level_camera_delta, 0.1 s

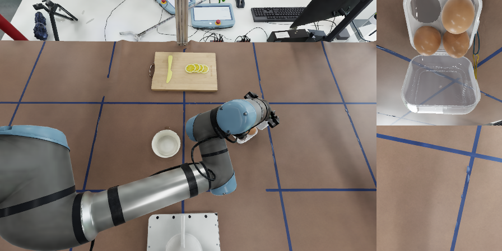R 750 509 208, 1 100 -4, 98 0 19, 88. L 298 522 268, 62 66 42, -55 0 83, 52. Camera 689, 1 94 35, 100 -1 0

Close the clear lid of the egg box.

L515507509500500500501
